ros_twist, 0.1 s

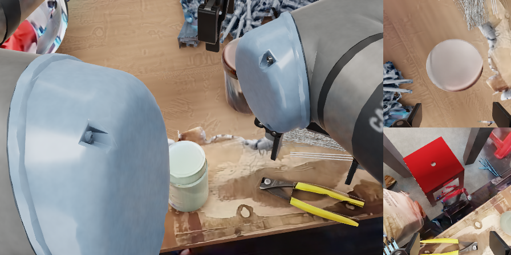R 476 -11 202, -28 6 -96, 20 98 0, 88. L 737 150 157, 1 1 -100, -100 9 -1, 88. Camera 139 31 743, 56 17 -81, 22 -97 -6

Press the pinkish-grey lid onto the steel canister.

finished: true
